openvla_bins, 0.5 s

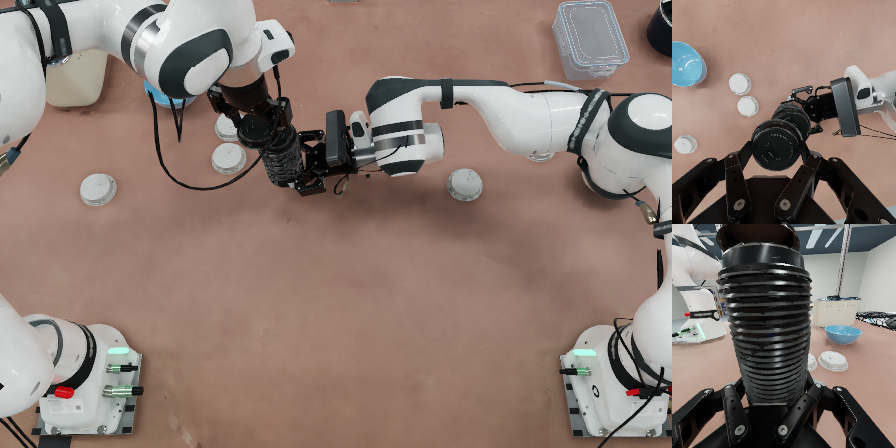R -124 -127 1074, -96 11 25, -1 -93 37, 84. L -147 -181 912, 3 36 93, 96 25 -13, 77. Camera 1034, -1 -36 -93

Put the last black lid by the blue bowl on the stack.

128 128 128 128 128 128 210 141 127 133 129 129 128 105
